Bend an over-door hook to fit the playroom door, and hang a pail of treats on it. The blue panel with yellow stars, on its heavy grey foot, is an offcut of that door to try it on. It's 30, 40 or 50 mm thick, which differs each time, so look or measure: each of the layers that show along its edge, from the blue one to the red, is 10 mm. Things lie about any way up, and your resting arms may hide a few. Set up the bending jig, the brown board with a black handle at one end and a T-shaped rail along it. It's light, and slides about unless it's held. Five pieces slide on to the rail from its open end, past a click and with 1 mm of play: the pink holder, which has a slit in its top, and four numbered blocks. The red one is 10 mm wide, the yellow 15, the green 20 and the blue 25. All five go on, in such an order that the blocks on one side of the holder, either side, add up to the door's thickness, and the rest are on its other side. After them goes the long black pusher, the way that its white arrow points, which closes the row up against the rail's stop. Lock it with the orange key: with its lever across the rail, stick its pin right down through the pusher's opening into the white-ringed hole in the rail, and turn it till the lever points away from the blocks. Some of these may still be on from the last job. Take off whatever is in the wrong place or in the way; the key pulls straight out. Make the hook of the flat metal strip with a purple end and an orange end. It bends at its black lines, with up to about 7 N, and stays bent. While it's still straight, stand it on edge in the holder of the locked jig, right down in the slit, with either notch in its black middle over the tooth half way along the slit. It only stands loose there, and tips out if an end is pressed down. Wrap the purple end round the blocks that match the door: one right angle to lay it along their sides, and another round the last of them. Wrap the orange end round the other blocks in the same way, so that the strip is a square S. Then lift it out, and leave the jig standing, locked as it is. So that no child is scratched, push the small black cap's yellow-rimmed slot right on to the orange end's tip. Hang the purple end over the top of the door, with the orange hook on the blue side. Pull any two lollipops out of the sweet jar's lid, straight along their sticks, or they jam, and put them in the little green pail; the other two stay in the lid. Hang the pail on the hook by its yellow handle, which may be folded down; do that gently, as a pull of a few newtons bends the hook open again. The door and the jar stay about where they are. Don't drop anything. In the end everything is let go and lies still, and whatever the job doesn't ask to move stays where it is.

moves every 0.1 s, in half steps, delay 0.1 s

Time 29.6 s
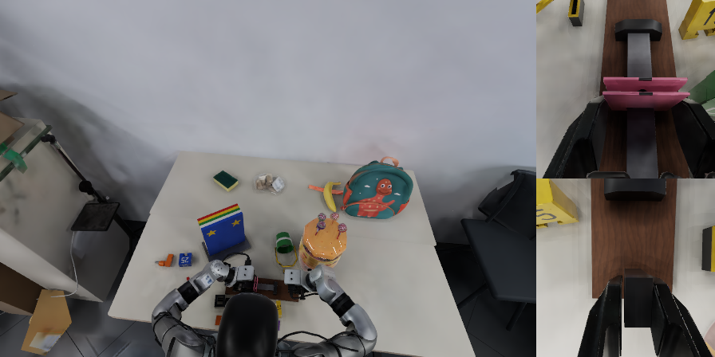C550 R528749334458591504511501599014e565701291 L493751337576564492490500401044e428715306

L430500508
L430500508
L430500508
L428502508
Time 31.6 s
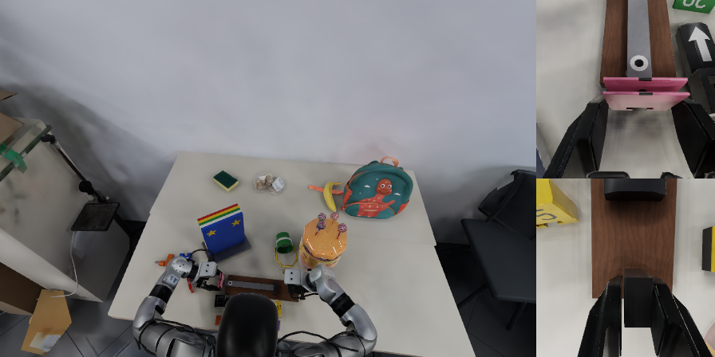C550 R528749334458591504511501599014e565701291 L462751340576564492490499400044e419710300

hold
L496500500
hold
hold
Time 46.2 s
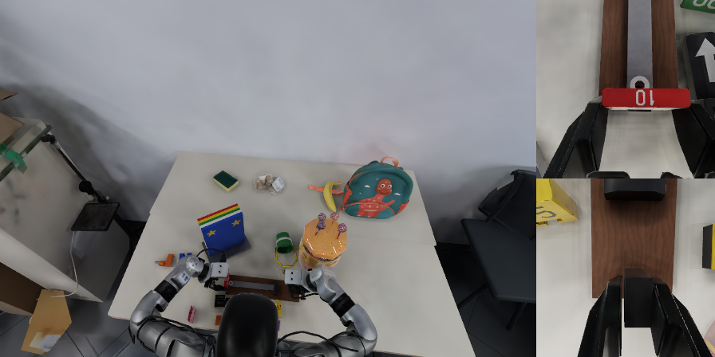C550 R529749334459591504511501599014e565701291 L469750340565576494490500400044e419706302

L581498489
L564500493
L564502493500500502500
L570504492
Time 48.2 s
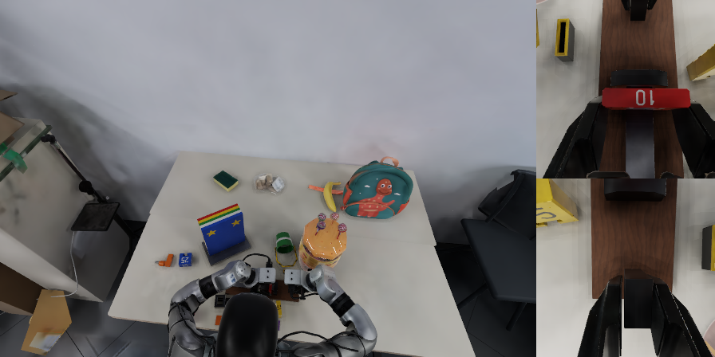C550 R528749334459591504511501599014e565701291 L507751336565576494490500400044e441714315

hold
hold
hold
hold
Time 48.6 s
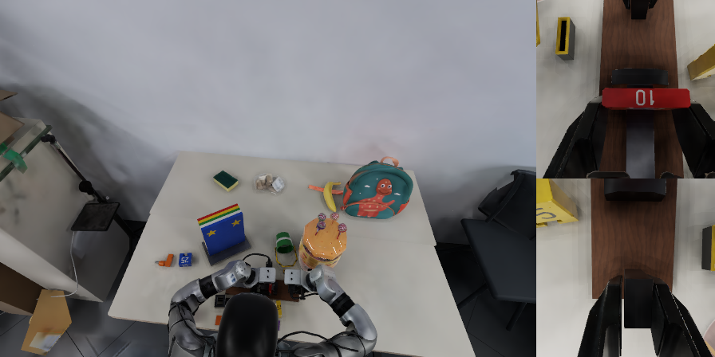C550 R528749334459591504511501599014e565701291 L507751336564576494490500400044e441714315

hold
L502500500500502500517
L502500500500500500517
L500502500500500502512
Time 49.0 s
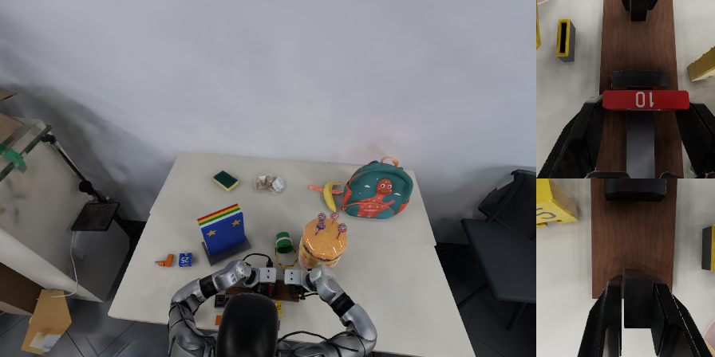C550 R528749334459591504511501599014e565701291 L507750336565576494490501401054e442714315

L498504500
L498504500
hold
hold
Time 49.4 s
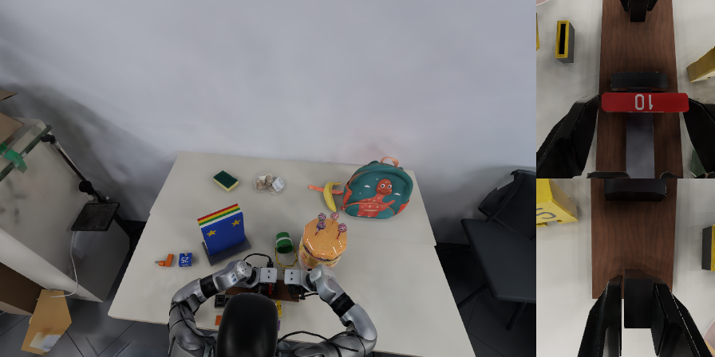C550 R528749334459591504511501599014e565701291 L507750336564577494490500401060e440713315

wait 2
L478476498500498498500
L455452496
L434426475499492490500
L428420450497490484500
L464448431496486480500
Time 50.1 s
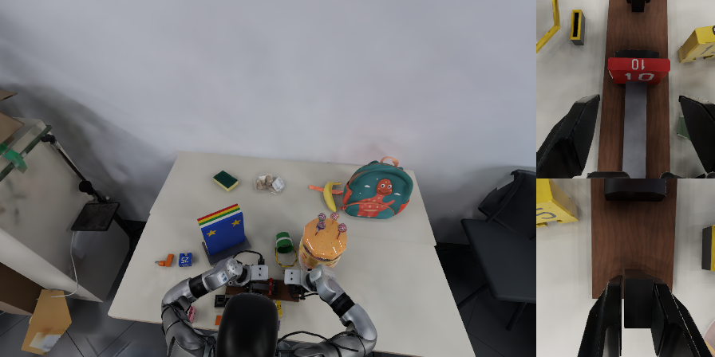C550 R528749334459591504511501599014e565701291 L498743334565576497494501400060e435712313

L506474427500486480500
L527494436501488482500
L524506456501488490506
L526514470500492494506
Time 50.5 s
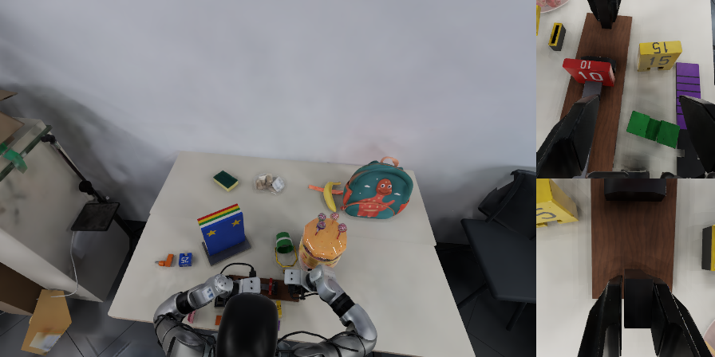C550 R528749334459591504511501599014e565701291 L499739322574568503503501400063e431718305

L526520476498494496500
L518524476
L514520481498498498500
L513518483
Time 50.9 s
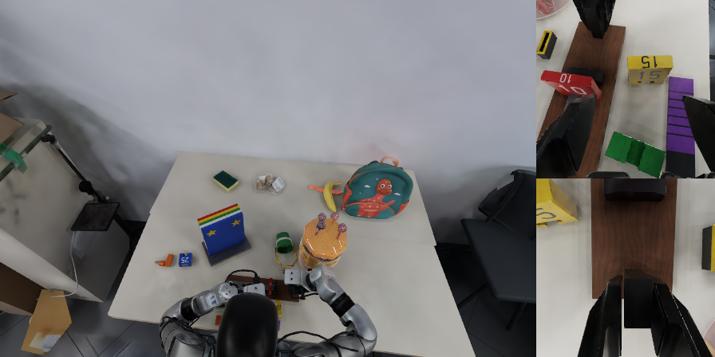C550 R528749334459591504511501599014e565701291 L503741319575566504506500400066e434722303

L513514483
L515512483498498498500e502502498
L511514483e500502496
L512516477
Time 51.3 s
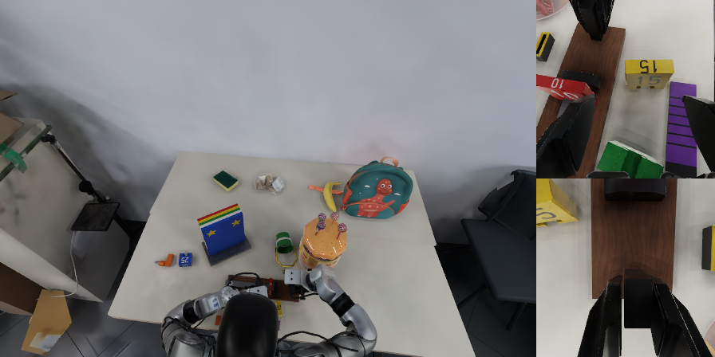C550 R528749334459591504511501599014e565701291 L505743319575565507508501400066e435723303

L509510483
L505508486
L501508490
L501506488
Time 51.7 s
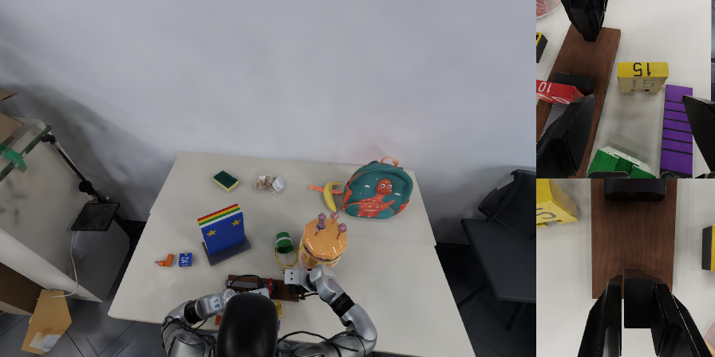C550 R528749334459591504511501599014e565701291 L506744318576565507508501400066e435723303

L501506490
L499506490
L499504490
L500502494
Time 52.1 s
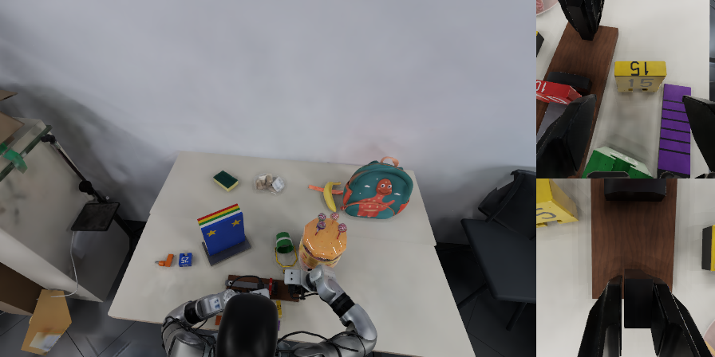C550 R528749334459591504511501599014e565701291 L506744317576565506508500400066e435724302

L500502496
hold
hold
hold
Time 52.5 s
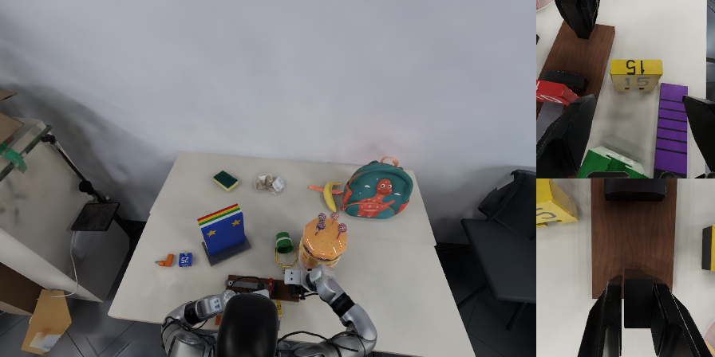C550 R528749334459591504511501599014e565701291 L506744316576565505507499400066e435724302

hold
L514510503
L526518502
L531524507
L519516508
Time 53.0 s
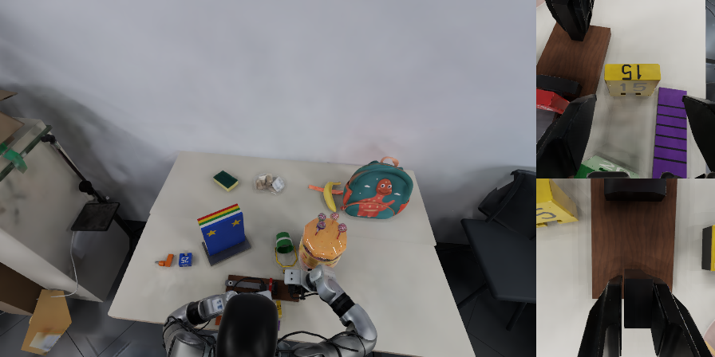C550 R528749334459591504511501599014e565701291 L509746316576565504506498400066e437724302

L515514509502498500500
L515510507
L517510507
L517510507
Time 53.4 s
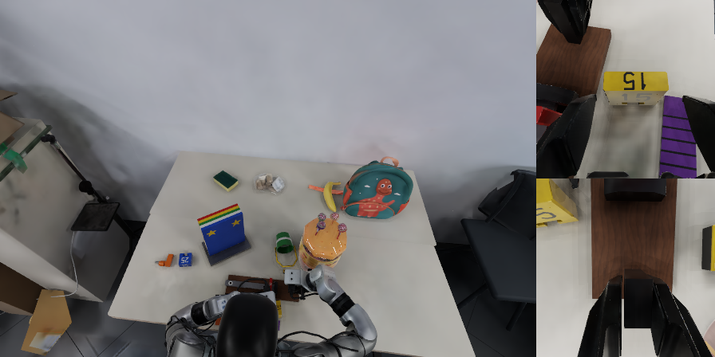C550 R528749334459591504511501599014e565701291 L511749316576565504507498400066e439725302

L515510507
L515510507
L515508507
L511504507
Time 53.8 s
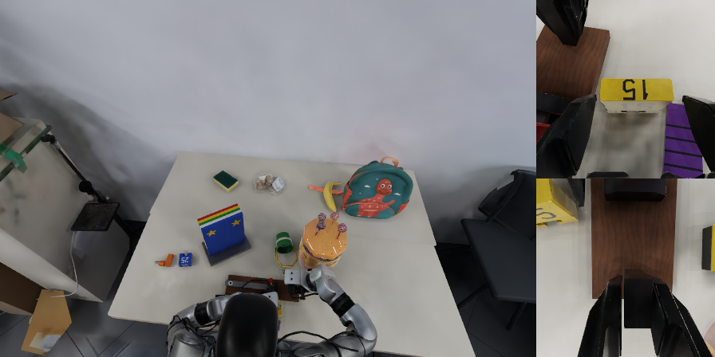C550 R528749334459591504511501599014e565701291 L514751316576565504507498400066e440726302

L504500506
L502498506
L502498506
L502498506502498500460
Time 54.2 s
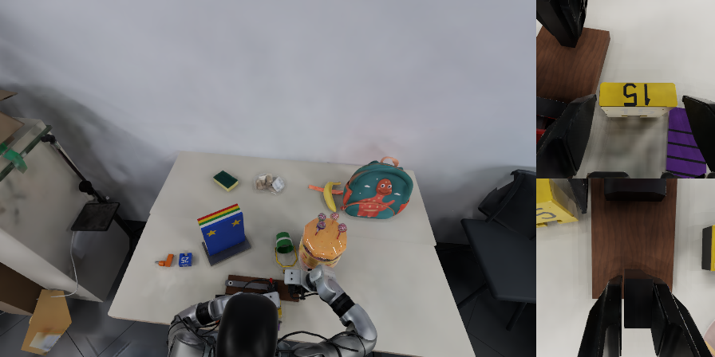C550 R528749334459591504511501599014e565701291 L514751316576565504507498400066e441726302

L502498506502498500460
L502498504502498500460
L500500504502500500460
L500500502502500500460
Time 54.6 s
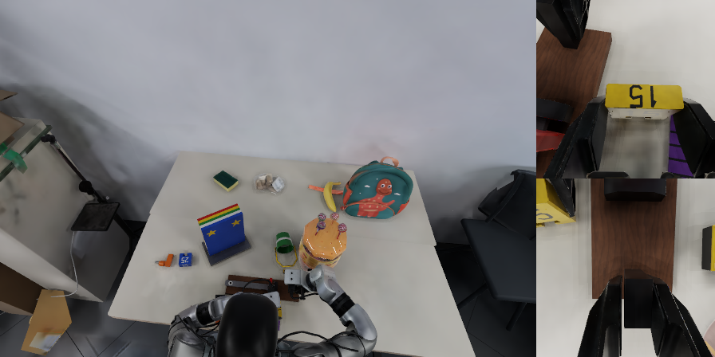C550 R528749334459591504511501599014e565701291 L515751317576565505508499400044e441726302

L500500500500500500460
hold
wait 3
L498470500
L496442500
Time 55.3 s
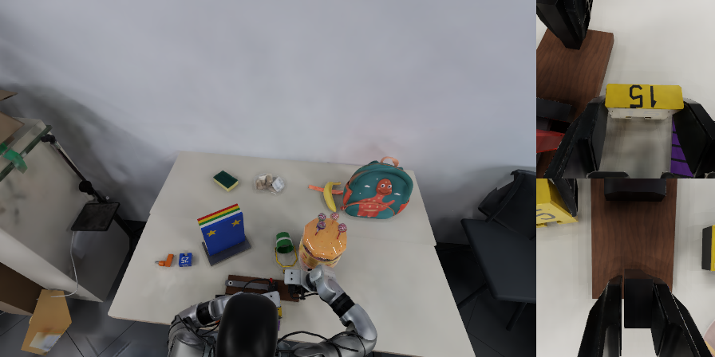C550 R528749334459591504511501599014e565701291 L515751317575565506508499400044e441726303

L471416510500504498490
L442408521
L412416533500506500490
L407422536500508498490e407424518
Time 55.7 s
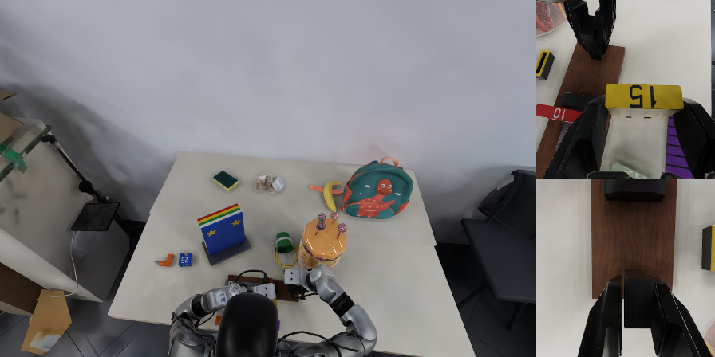C550 R528749334459591504511501599014e565701291 L507736321576565504505500400044e437720307

L409450538500508498490e395422491
L428464530497510492490
L436478529499510490490
L458486528501506494490
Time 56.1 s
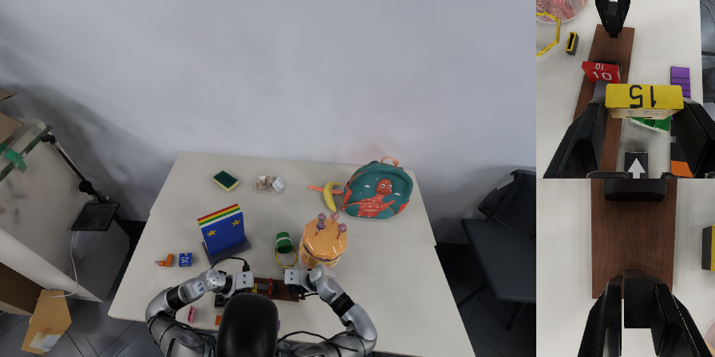C550 R528749334459591504511501599014e565701291 L492731325575566500501498400044e424710306

L452490532506504496490
L443496533504504496490
L421502543504504498490
L449496534506502498490
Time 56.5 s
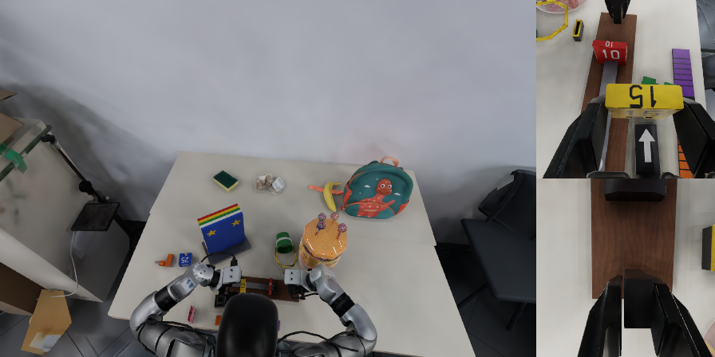C550 R528749334459591504511501599014e565701291 L483731329576565496497497400044e418706301

L449508534506502500490
L441520533504502500490
L425532540504502500490
L446518531
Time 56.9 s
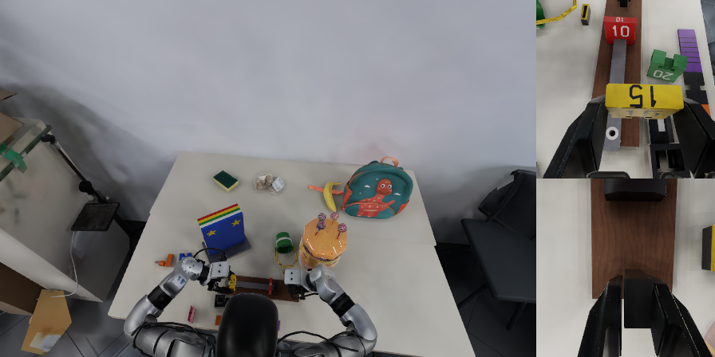C550 R528749334459591504511501599014e565701291 L474733333577564494494497400044e416705298

L454524526506502500490
L459530519
L458538522
L461534517502500502490
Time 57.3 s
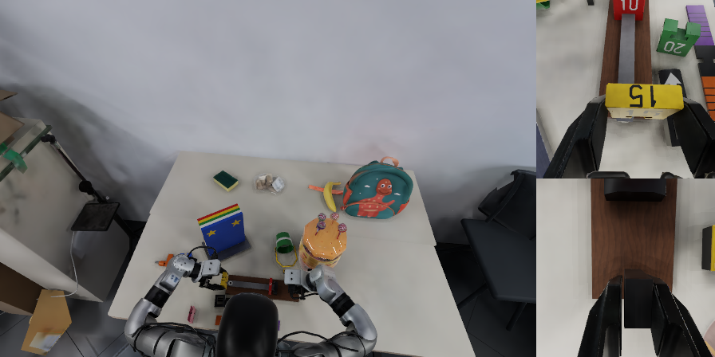C550 R528749334459591504511501599014e565701291 L466739337577563493492500400044e416707297

L467526515
L473518512e499492508
L483514511e499490508
L493512509500500500490
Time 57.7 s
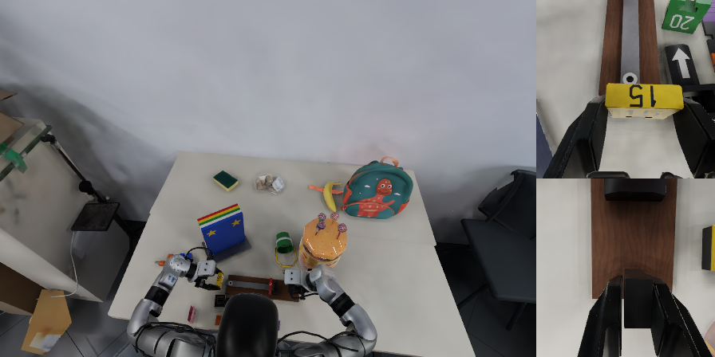C550 R528749334459591504511501599014e565701291 L463744338576564492491500400044e417708297

L497512508
L497512510
L495514510
L495512510
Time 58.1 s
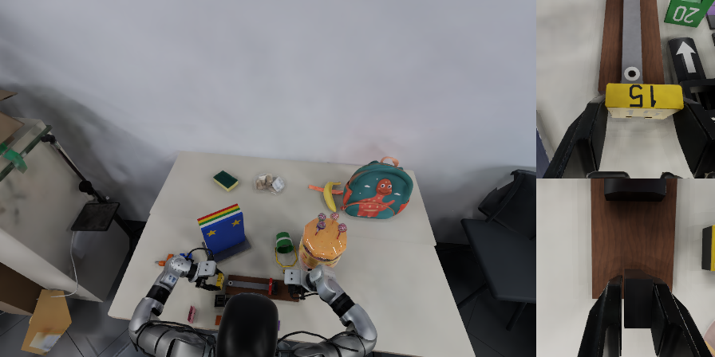C550 R528749334459591504511501599014e565701291 L463746339577564492490499400044e418709298

L495506508
L493500509e499490506
L495496508e497488506
L495494506
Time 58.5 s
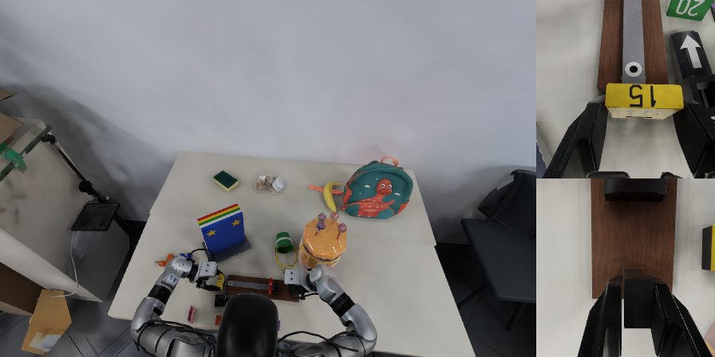C550 R528749334459591504511501599014e565701291 L463748339576564491489499401044e418709299

L495494506
L493492509
L495492506
L497494506
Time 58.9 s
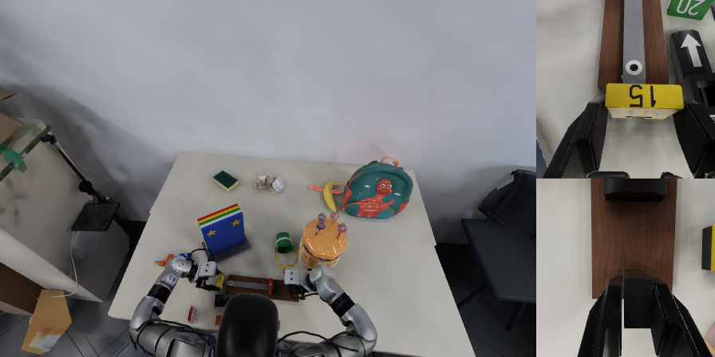C550 R528749334459591504511501599014e565701291 L462748339576564492490499400044e418708299

L498496504
hold
hold
hold
